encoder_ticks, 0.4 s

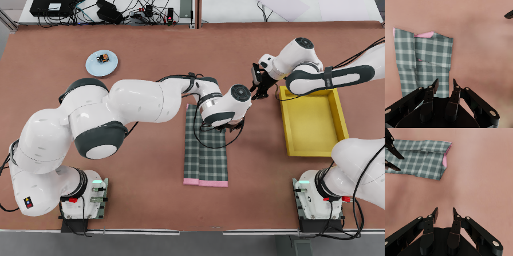R joints -53 48 70 -135 -47 145 -46, 446 -274 82, -9 33 -94, 99 11 -5, 44. L joints -64 43 -7 -89 6 131 -73, 255 -127 77, 0 0 -100, 0 -100 0, 44. Camera -101 26 1038, 36 1 -93, 0 -100 -1
1448,2594,2840,513,1512,3701,1530,44,1325,2535,1972,1030,2119,3537,1220,44

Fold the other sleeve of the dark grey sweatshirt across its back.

1442,2646,2843,555,1512,3676,1421,44,1330,2541,1967,1036,2123,3535,1216,44
